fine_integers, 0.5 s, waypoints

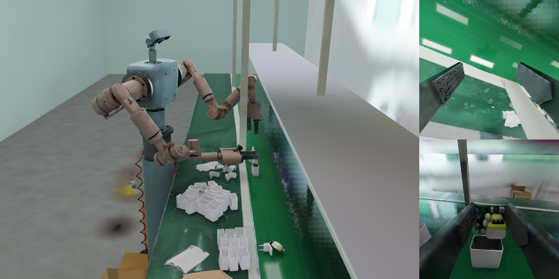R 540 75 114, 90 43 1, 43 -90 5, 44. L 440 422 130, 6 0 -100, 66 -75 4, 82. Camera 942 -1739 873, -32 88 -34, 94 34 0
53978,7535,11414,-19734,-4951,-20088,4352,44007,42236,13020,29160,11124,924,8167

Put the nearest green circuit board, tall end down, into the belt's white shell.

53662,7689,10379,-19710,-5055,-20046,3761,44007,42236,13020,29157,11131,924,8166
